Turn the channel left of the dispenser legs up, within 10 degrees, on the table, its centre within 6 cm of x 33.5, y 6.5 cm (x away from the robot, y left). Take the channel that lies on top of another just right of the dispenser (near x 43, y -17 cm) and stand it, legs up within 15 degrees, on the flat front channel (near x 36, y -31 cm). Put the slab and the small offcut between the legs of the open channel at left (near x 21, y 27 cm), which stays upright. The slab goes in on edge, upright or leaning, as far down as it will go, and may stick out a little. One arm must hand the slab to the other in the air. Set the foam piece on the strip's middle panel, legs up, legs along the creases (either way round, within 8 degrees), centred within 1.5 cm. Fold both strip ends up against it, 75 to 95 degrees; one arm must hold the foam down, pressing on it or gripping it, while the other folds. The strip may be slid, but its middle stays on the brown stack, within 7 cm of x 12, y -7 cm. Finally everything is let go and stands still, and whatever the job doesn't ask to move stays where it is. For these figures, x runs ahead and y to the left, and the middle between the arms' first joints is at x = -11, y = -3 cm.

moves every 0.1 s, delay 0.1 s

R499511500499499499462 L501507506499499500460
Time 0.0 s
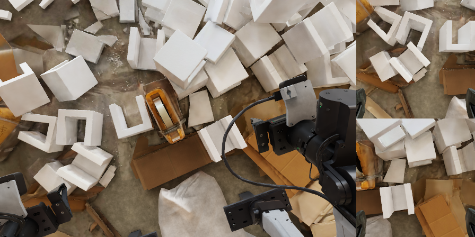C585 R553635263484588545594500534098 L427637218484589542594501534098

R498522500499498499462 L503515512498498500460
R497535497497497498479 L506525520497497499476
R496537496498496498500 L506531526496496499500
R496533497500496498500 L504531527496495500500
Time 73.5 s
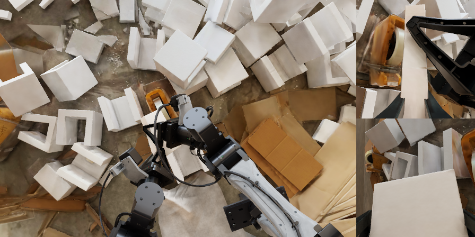C585 R484678258421556523561576522083 L488670241514563576566437540016

L502503501499501499485
L502503501499501500485
R499499498500499500516 L501502501
R499499498500499500516 L501502501
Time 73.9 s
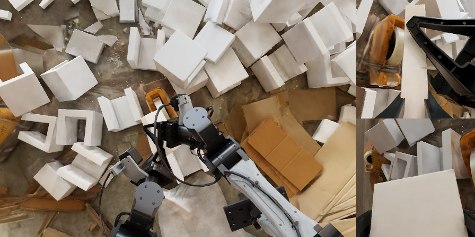C585 R484678259421557524561576522083 L489671241514563576566436540016

R499499498500499500515 L501502500
R499498499
R500498500 L500497499
R499498500 L500497499
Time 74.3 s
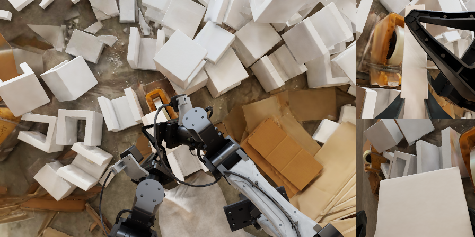C585 R484679258421557523561576522097 L489672242514564576566437541016

R511490494500498501500 L500498499
R522483488499497501500 L500498499
R534475488499497503500 L489501495498497503490
R540469492500498506500 L479505491495495507490
R539473494499498506500 L470509489492493510490
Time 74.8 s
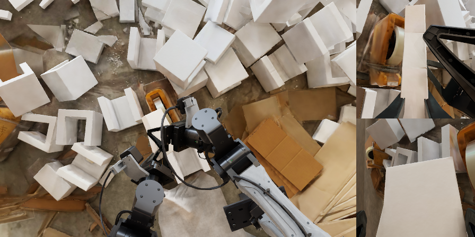C585 R491672256419554522559578523097 L488672241514564575567438541016

R534490505497499508500 L462511487490491512490
R530503516495500511500 L459510487489490514490
R527511526494502514500 L458509486489489514490
R516508520496501512500 L468506489491491511490
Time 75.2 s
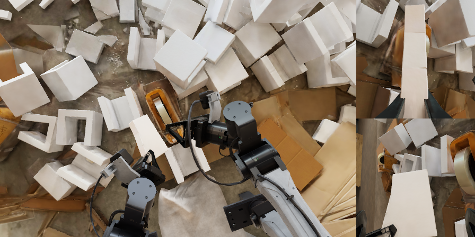C585 R503670262415548522552584518097 L478675238501572569569449551016

R513504522498501513500 L467507488491491511490
R514501527499502515500 L465507487491491512490
R520505535498504516500 L460509486490490514490
R518506529498504513500 L467507487491492512490
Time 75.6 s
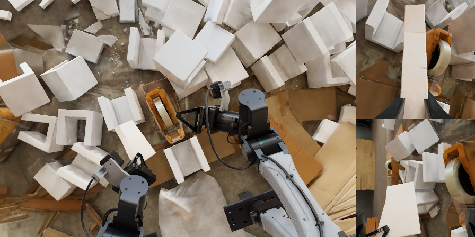C585 R508674270411539524543590512097 L470676235490576564569459560016

R516503527498503513462 L467507487490492512490
R517501529498503515462 L465508487489491512490
R522505536497504516479 L460510486488489514490
R519503530498504513500 L467510487489491512490
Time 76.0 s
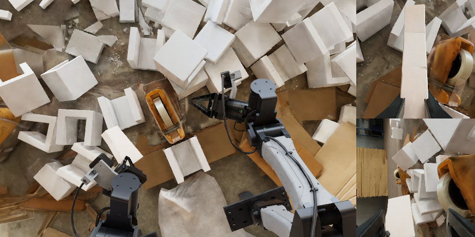C585 R513679279408530526532595504060 L461678233479579557567469567016

R518498531500504513500 L467510486489492512490
R518493534501504514500 L464509485489491513490
R523498541500505515500 L459509484488490514490
R520498533500504512500 L467507486490492512490
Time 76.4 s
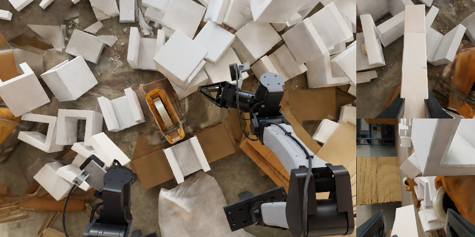C585 R518683288407520530520598498060 L452681230468582548564481574016

R518498533501504512500 L467507486489491513490
R517497535501504512500 L465507486489491513490
R519503541501506513500 L459509484487489515490
R517501531500505510500 L467507485489491512490
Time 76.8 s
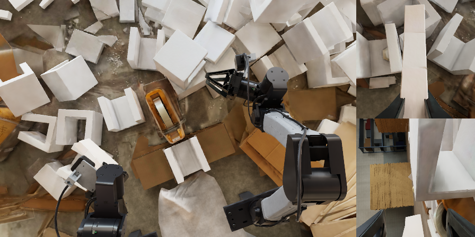C585 R523688298406511533509599493060 L444683228458582539560493580016

R505500523502504507500 L468508485489492512490
R495497518505502504500 L468509485490492512490
R491500518506502503500 L465510485489491512490
R491504515503502502500 L471510487491492511490
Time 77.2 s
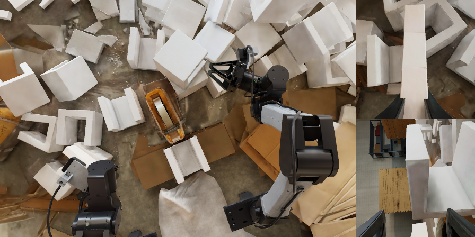C585 R523689304406505535504600495060 L436685225449581530554504584016

R495503511502503501500 L479513488492494508490
R500499509502504501500 L485514489494496506490
R503498509502504501500 L488516488494496505490
R503499508501504501500 L489516488494496504490
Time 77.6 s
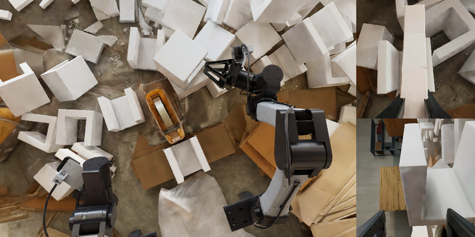C585 R521690305406504534503600496060 L432688224445580526552508585016

R503500508501503500500 L490515489495497504490
R503500507500503500500 L490514489495497504490
R502501506 L490515488495497504490
R502502504 L491514489495496504490
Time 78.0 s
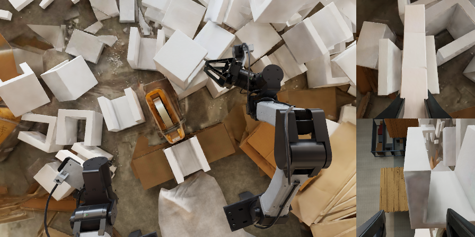C585 R521690306407504536503600497060 L431691224445579525551509585016

R502502503 L492512489495496504490
R501500501 L492508490495497503490
L493506489496497503490
L493506489496497503490
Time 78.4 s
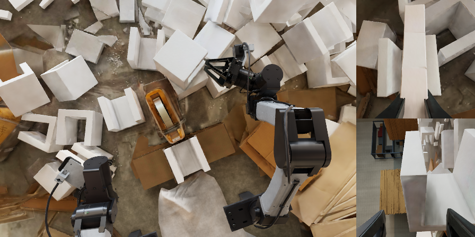C585 R521690307407504537503600496060 L430692224444579524551510586016

L494506489495497503490
L494506489495497503490
L495505490496497503490
L496505491496498502490
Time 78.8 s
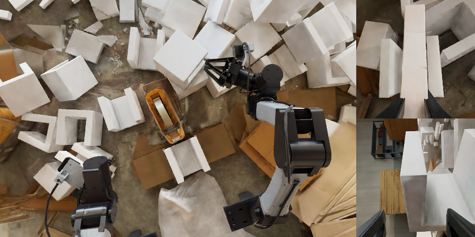C585 R521690307407504537503600496060 L429693222442579522550512586016

L498503494497499501490
L499501497
hold
hold
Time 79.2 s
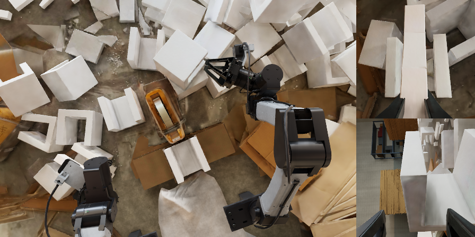C585 R521690307407504537503600496060 L429694221441579520549515586016

hold
hold
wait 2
R490500506500501500500 L498506501504500499490
R481500512501502500500 L495512502507500498490
